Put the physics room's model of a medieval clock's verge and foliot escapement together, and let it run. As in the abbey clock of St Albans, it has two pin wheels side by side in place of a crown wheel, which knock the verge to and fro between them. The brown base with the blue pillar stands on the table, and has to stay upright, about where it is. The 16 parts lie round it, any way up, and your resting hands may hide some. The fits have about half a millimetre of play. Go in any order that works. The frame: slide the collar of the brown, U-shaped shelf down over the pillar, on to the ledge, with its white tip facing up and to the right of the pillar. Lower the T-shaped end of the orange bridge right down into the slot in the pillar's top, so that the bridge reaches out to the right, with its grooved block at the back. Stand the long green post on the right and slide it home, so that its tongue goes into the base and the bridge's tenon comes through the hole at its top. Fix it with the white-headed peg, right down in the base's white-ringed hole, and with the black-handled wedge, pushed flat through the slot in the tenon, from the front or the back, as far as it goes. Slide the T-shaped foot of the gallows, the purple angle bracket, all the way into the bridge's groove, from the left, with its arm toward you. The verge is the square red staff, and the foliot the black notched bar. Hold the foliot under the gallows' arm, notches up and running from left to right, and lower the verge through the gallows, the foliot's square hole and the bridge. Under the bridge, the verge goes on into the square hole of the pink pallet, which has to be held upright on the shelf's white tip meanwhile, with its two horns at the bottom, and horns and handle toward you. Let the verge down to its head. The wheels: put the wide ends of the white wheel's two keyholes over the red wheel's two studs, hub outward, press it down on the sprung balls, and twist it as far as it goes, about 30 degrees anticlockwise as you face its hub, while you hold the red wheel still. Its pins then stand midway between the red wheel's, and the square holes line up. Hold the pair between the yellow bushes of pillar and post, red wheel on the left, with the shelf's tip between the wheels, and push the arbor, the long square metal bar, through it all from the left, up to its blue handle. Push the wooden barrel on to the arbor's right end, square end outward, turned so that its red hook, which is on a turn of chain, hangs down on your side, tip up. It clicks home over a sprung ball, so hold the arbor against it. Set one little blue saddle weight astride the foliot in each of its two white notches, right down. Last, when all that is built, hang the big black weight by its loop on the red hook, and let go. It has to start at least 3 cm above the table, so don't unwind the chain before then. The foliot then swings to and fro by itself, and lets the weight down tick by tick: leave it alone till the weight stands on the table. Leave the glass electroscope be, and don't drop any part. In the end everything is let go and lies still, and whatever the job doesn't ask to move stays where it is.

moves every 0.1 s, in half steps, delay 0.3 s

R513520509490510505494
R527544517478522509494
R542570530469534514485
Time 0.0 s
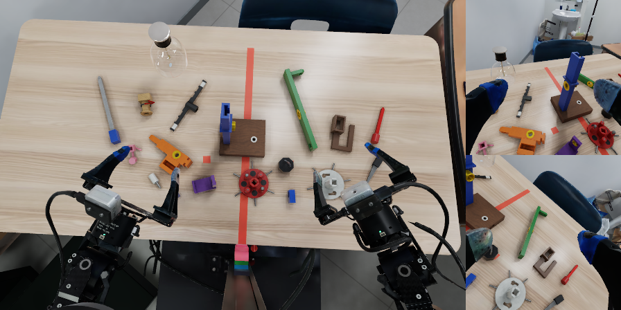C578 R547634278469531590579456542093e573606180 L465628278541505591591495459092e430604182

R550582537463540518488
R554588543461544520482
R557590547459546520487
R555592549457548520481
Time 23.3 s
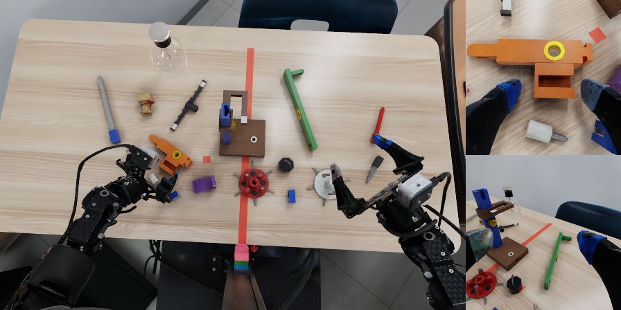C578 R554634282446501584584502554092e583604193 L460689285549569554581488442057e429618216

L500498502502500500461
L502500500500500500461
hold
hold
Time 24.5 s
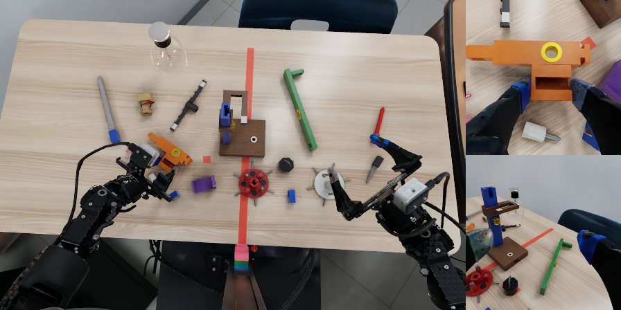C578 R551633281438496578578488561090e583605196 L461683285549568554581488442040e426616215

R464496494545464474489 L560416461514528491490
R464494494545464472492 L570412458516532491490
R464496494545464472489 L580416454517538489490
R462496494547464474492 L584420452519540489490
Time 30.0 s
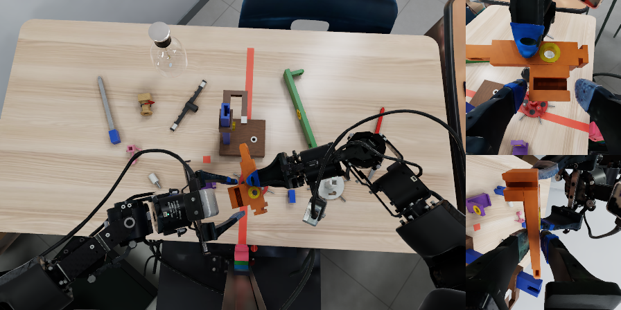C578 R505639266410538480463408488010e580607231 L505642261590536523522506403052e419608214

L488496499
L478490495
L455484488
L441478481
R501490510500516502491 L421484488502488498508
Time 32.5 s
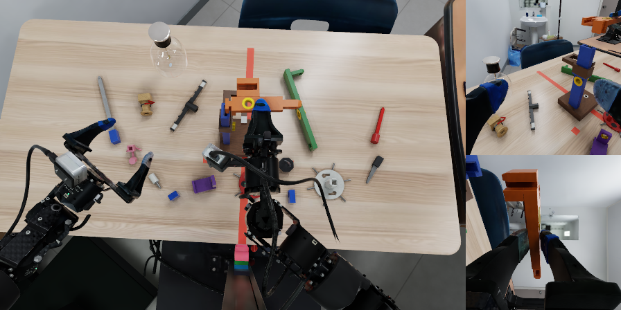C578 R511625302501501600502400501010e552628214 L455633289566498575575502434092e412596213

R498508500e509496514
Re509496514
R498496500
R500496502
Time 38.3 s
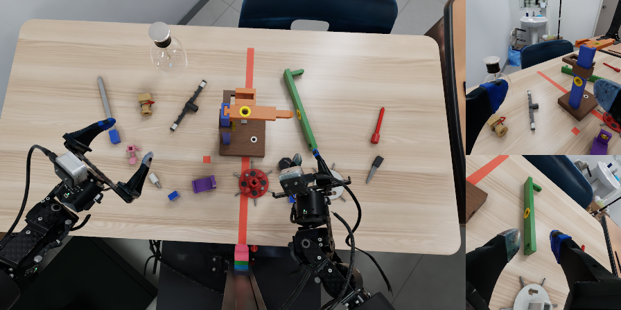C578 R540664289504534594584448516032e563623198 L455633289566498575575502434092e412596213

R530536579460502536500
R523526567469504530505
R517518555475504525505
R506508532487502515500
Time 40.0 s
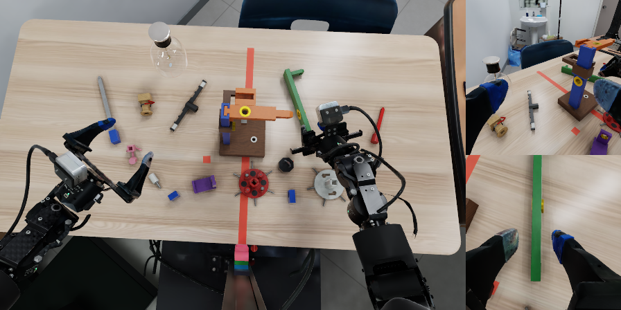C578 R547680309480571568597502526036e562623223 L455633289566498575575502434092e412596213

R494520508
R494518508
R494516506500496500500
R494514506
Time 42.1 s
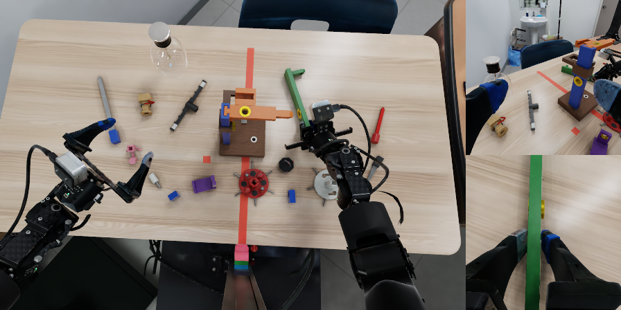C578 R545689313479571567596502527012e557623231 L455634289566500575575501434092e412595213

R502452454521468483490 L612460488461544512492
R497466444529456478490 L618456490461544514495
R493484434529448474490 L614452494469540518492
R490490430527448475490 L612454494475538519494
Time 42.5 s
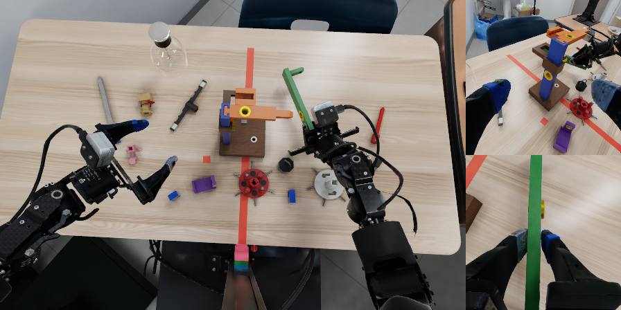C578 R545678309476568569593496536012e564623222 L471632286579523557561484422086e411592216

R490486432529448474490 L586460502489528517493
R488484433531448474490 L568466504499522514500
R486482433533448478490 L546482500501514516495
R484480431533448480490 L536488494501512516500
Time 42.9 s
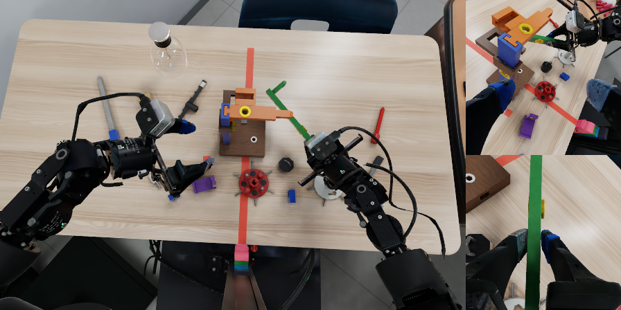C578 R543674297463559572572470562012e573618212 L490629283584548526544469415076e415599225

R482476431533450482490 L516498469495516524490
R478474431531450484490 L503506448492518532492e513504519
R481476443526460491490 L472510423489518529489e485490483
R486478457520470495490 L449510407487514519493
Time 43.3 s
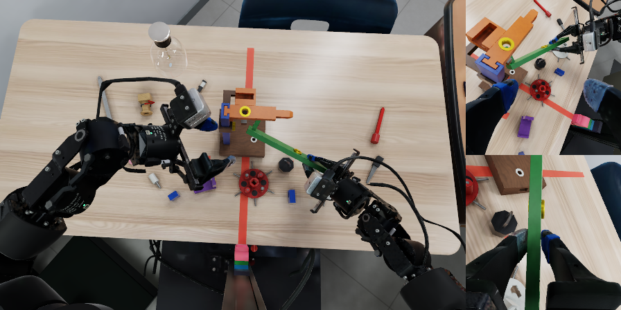C578 R540670284445549568539444573012e580612207 L498627282578560516539472412068e420603234

R484478465518476495490 L442530415485508519492
R484478469518478497490 L454542428485506519500
R474468461524468497490 L490544458491502511500
R466458458530462494490 L515546481496500504500
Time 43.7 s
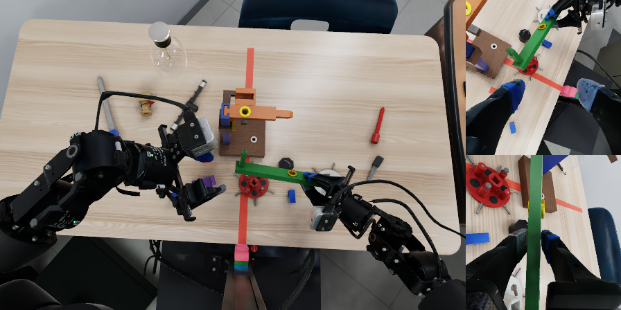C578 R536666272431543559514428568012e584606205 L491630265567574501533471410054e417601231

R446434469538456494490 L520526491
R431418484542454494490 L512508493e512522497
R426408510540464496490 Le508516496
R430406536536474498490
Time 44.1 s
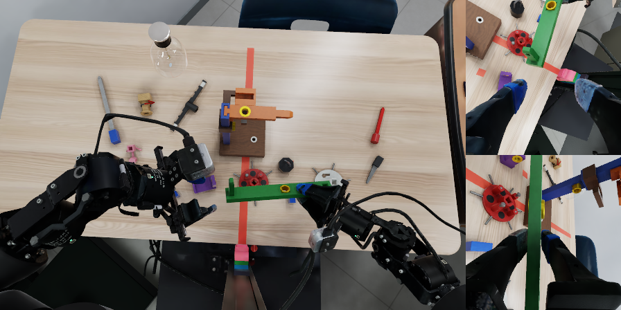C578 R530660265421537550497417556012e586604204 L491636260563577498534470411052e415599228

R444422537528482499490 L500504498
R456436532524488501490
R475462519514494503490
R491480511506498504490
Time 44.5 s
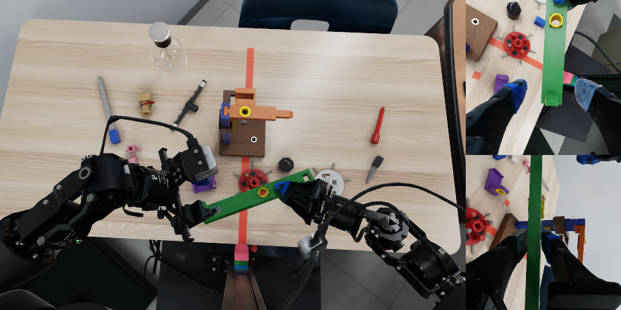C578 R517646266412531537482408534012e588602207 L492637260564577498534469411052e417602227

R498490506
R498492504
R498492504
R498490504
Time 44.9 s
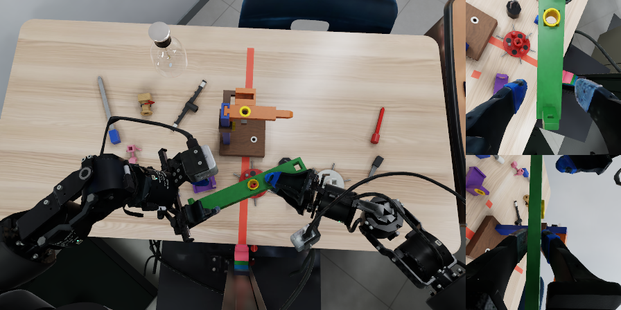C578 R513641268411529536480406527012e587603209 L492637260564577498534469411052e417602227

R498492502
R500494502
R500496504
hold
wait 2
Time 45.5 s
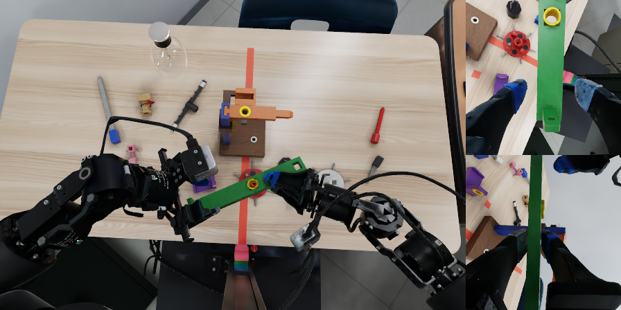C578 R513640269411528536481405526012e587603209 L491637260564577498534469411052e417602227

hold
L508508502
L514516501
L514512497498502500500
L512512497
L512512499
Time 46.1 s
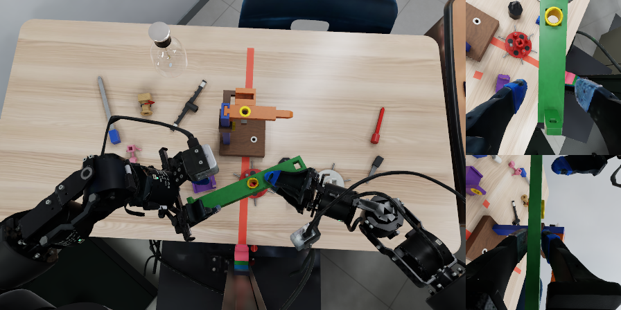C578 R513640269411527536481405526012e587603209 L492638261564577498534470411052e417603227

L512512497
L512510497
L510510497
L510512497
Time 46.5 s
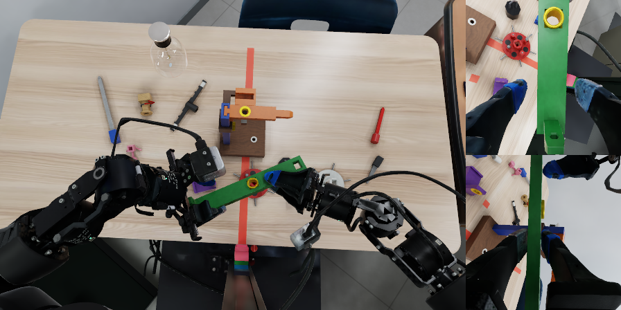C578 R513640269411528536481405526012e587603209 L495641260563577497533470411052e419606228

L508508498500500498460e510514495
L504504498498500498460e508512496
L502500498498500498462
L500500500500500500469
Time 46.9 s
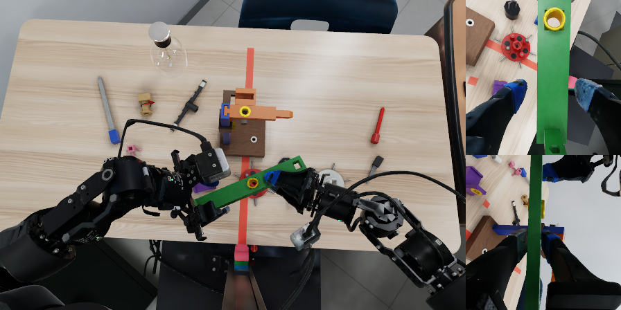C578 R513640269411528536481405526012e587603209 L496643260564577497533470411038e421607229

L500500500500500500469
L500500500500500500469
hold
hold
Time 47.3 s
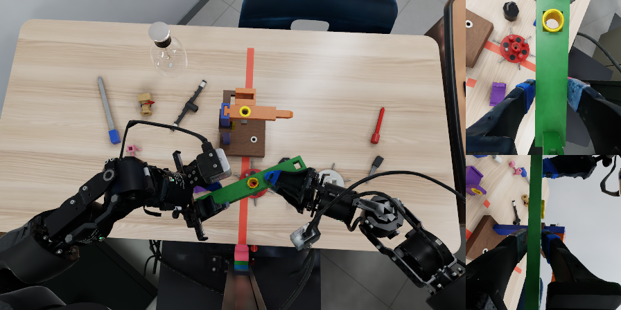C578 R513640269411528536481405526012e587603209 L496643260564577497533469411032e421608228

hold
hold
R500500500500500500514
hold
hold
R502502500498500498494
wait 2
R500500500500500500504
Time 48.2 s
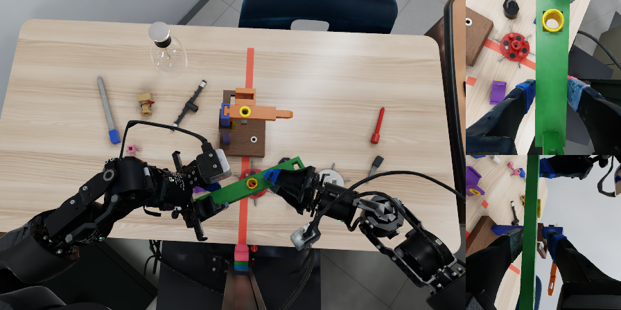C578 R513639269411527536482405525023e587603209 L496643260563577497533469411032e421608228

R500500500500500500505
hold
hold
hold
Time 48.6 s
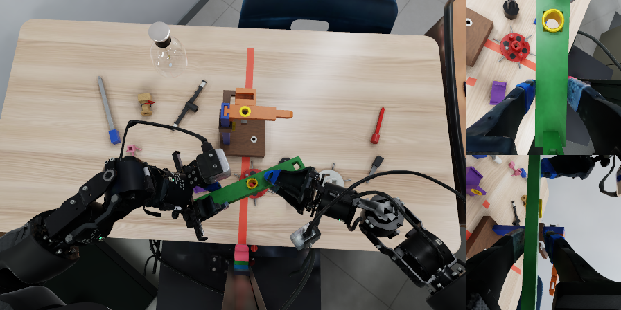C578 R513640269411527536481405526021e587603209 L496643260563577497533469411032e421608228

hold
R504498494
R507494486
R516490463
R519486445
R525482447491506511500 L498504506508496492490
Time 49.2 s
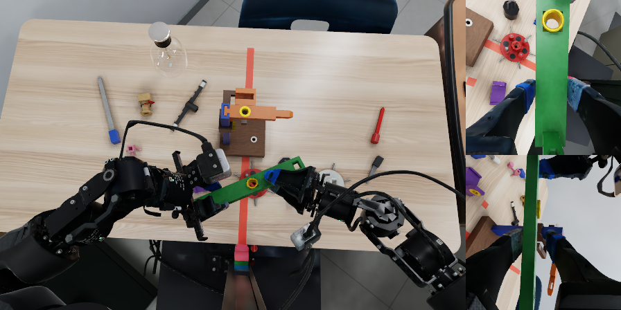C578 R513639269411527536481405525022e588602209 L496643260564577497533469411032e421608228

R528478458483512521500 L497506516519492479490
R533484482474520531500 L493514518526490467490
R534484498468524542500 L487522519528486462490
R538486508466526544500 L487526513528484458490
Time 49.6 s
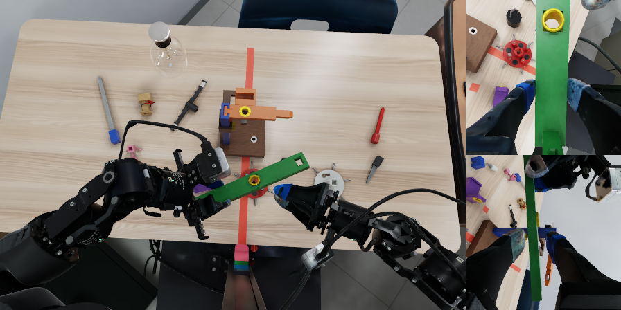C578 R518633261410520540491405529022e592594205 L498642263571570505532474409032e420608225

R539486510464528544500 L491524511530486456490
R534484508466526544505 L498524506530486454490
R532484506466526546505 L506518508531486450490
R526486505464526544500 L514512501533486450490
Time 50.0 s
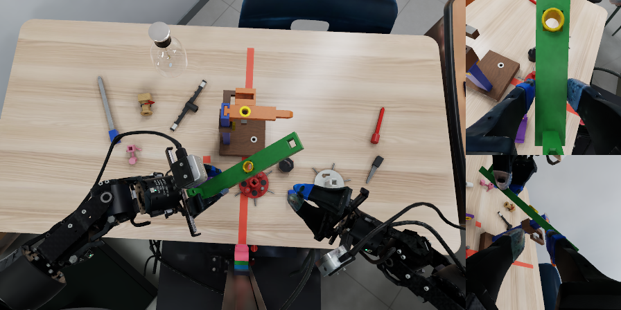C578 R523628262414503551525415546022e592590203 L497643268585546525534488407032e419607216

R518490499462526544500 L520508499535488450490e548548500
R504494492460524546500e493504474 L533498484536492452490e552548507
R495502486456524546500e490508470 L545490478540494458490
R479512477452522543500 L543482480532494464490
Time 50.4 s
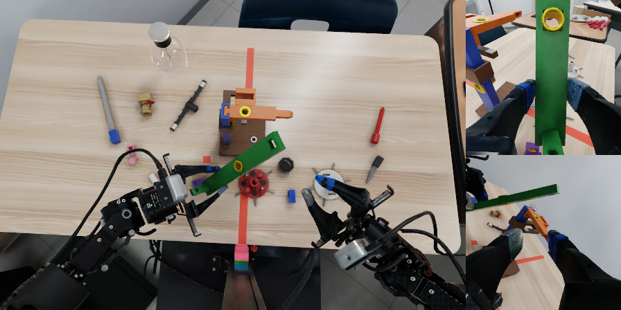C578 R530623265428491569560441555026e592590201 L497645270591507540540501408032e426615210

R462522470450520541500 L539486480525498471490
R436540455446516539505 L522492491513498483490
R417552444442512535505 L510496499504500494490
R416548460451508529500 L502496502
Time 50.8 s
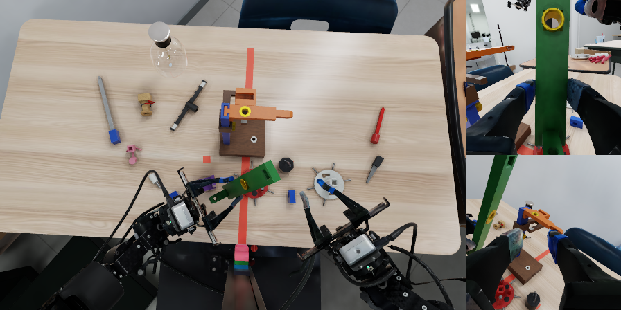C578 R528624263445495583583484554026e589593196 L505644265586470540546513412032e436623210

R423536480463506524500e444558461 L500496502
R447522513483504513500
R466512532494502506500
R483506525
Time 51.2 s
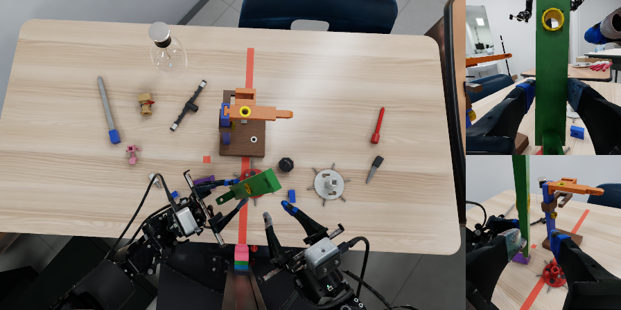C578 R515633256449512585586516549030e583601189 L506644265586467540546513412032e439624211

R492502506
R496506496
R496506496
R496506496
